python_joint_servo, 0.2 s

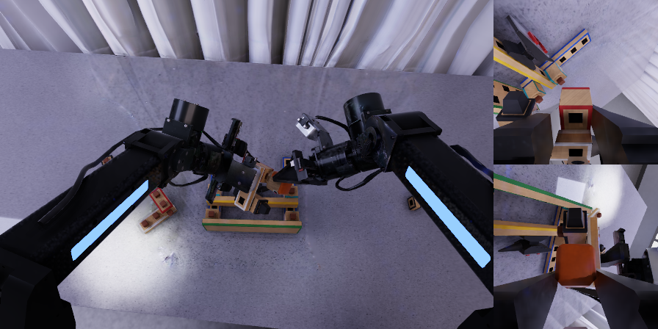R joints 8 110 85 -55 -49 -2, 361 -64 193, -1 78 -63, -26 61 75, 36. L joints -19 113 79 -27 40 95, 399 0 158, 15 -72 -68, 77 -34 54, 31. Camera 150 -6 709, 42 3 -91, 2 -100 -2
right.servo_j([0.145, 1.918, 1.476, -0.959, -0.861, -0.041])
right.gripper.move(0.036)
left.servo_j([-0.335, 1.974, 1.386, -0.465, 0.704, 1.665])
left.gripper.move(0.031)

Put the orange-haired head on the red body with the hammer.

right.servo_j([0.145, 1.923, 1.479, -0.950, -0.864, -0.038])
right.gripper.move(0.022)
left.servo_j([-0.335, 1.973, 1.384, -0.463, 0.704, 1.663])
left.gripper.move(0.017)
